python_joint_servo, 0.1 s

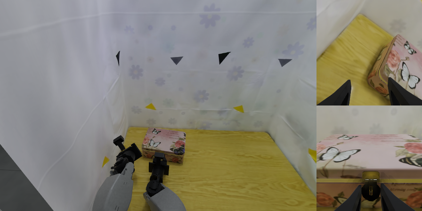R joints -19 3 39 60 -15 8 -45, 715 43 67, 98 -17 -12, -18 -98 -1, 24. L joints 9 9 -10 -93 53 24 -33, 705 198 132, 87 1 -49, 28 -84 47, 48. Torso joints -280. Base. Camera 152 61 776, 83 0 -55, 0 -100 0
right.servo_j([-0.335, 0.051, 0.677, 1.054, -0.267, 0.142, -0.783])
right.gripper.move(0.024)
left.servo_j([0.150, 0.161, -0.182, -1.622, 0.922, 0.427, -0.584])
left.gripper.move(0.048)
torso.move(-0.280)
base.move(0.000, 0.000, 0.000)

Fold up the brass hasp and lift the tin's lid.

right.servo_j([-0.335, 0.055, 0.677, 1.027, -0.261, 0.168, -0.779])
right.gripper.move(0.014)
base.move(0.000, 0.000, -0.001)
